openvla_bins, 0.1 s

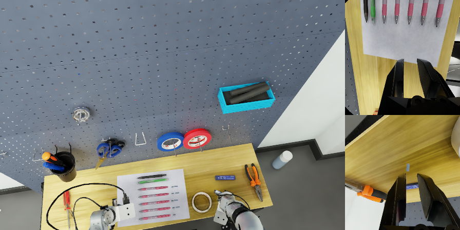R 217 337 1064, 13 16 98, -94 -30 17, 16. L -199 367 992, 19 17 97, 21 96 -21, 19. Camera 1132, 1 -49 -87

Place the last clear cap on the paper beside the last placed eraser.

128 128 128 128 128 128 53 128 128 128 128 128 128 61
